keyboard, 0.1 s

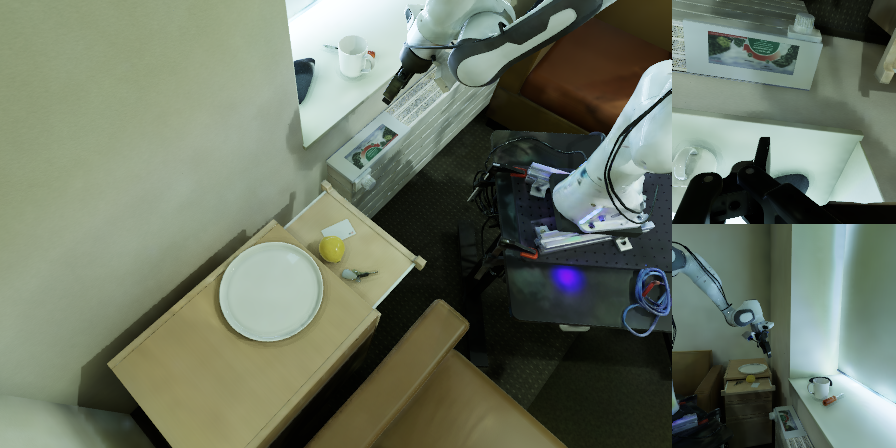R 148 809 782, -25 96 11, -55 -5 -84, 88. Camera 1266, 0 89 45, 100 0 0

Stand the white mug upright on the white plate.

> a5 f4 w13
